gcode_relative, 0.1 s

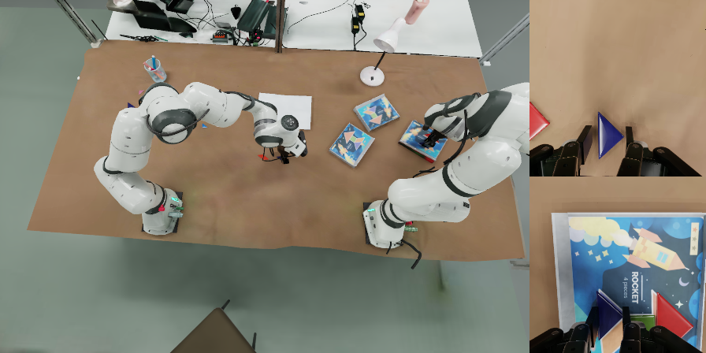R 381 -775 41, -1 0 -100, 85 -53 0, 27. L 271 -45 15, 0 0 -100, -98 -19 0, 39. Camera -209 18 1172, 31 2 -95, 6 -100 0

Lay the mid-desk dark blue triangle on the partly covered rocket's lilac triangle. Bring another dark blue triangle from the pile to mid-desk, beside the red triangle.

T1 G91 G1 X0.0 Y0.0 Z0.0 A0.0 B0.0 C0.0 S4.6
T2 G91 G1 X0.0 Y0.0 Z0.0 A0.0 B0.0 C0.0 S39.2
